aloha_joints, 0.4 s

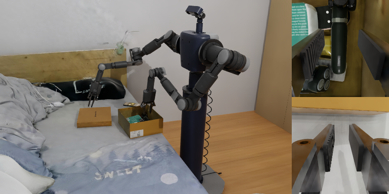R joints -49 49 61 -54 59 66 -88, 677 -541 52, 37 13 -92, 92 -19 34, 18. L joints -111 -113 162 -88 -18 99 7, 327 -114 110, 0 -28 -96, -100 -5 2, 42. Camera 982 1679 926, -32 -88 -34, -94 34 0
[-1.944, -1.968, 2.832, -1.535, -0.317, 1.726, 0.116, 0.57, -0.848, 0.848, 1.068, -0.940, 1.037, 1.153, -1.537, 0.24]

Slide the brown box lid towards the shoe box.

[-2.034, -1.945, 2.698, -1.596, -0.338, 1.744, -0.083, 0.49, -0.813, 0.951, 1.036, -0.916, 0.969, 1.144, -1.523, 0.26]
